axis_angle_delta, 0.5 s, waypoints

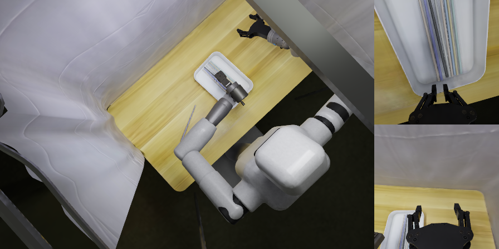R 471 -325 332, 81 8 -58, 12 -99 2, 72. L 278 -137 75, -2 -15 -99, -7 -99 16, 16. Camera 295 177 1457, 3 -3 -100, -68 -73 0

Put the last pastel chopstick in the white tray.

right rotation: 0.95 -0.32 0.06 0.1
left position: 1.6 17.6 0.1; rotation: 0.08 -0.06 -0.99 33.1; gripper: 1.6
